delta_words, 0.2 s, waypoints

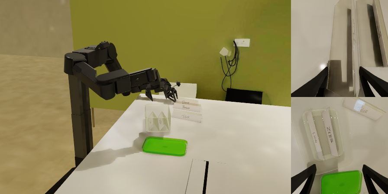R 81 605 1639, 28 94 21, 95 -24 -18, 83. L 230 782 2077, 56 74 -38, -36 -20 -91, 56. Camera 807, 0 34 94, 100 0 0

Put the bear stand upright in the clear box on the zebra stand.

R right 0 tipaway 0 open 1 L right 9 up 60 near 5 tipnear 1 tipright 4 close 41
